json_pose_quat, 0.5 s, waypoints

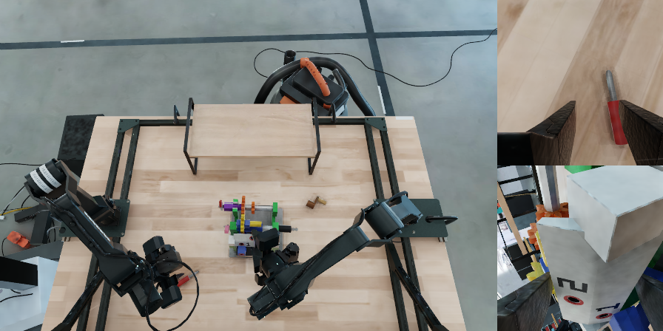R -95 -6 111, 76 47 -45, -53 3 -85, 60. L -168 217 67, 19 -45 -87, -91 -41 2, 31. Camera -295 -10 1042, 43 2 -90, 0 -100 -2
{"right": {"position": [-0.095, -0.006, 0.111], "rotation": [0.490, -0.674, 0.522, -0.182], "gripper": 0.060}, "left": {"position": [-0.168, 0.217, 0.067], "rotation": [0.143, 0.815, -0.522, 0.206], "gripper": 0.031}}

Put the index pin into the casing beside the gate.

{"right": {"position": [-0.097, -0.007, 0.113]}, "left": {"position": [-0.203, 0.231, 0.058], "rotation": [0.090, 0.851, -0.489, 0.169], "gripper": 0.032}}
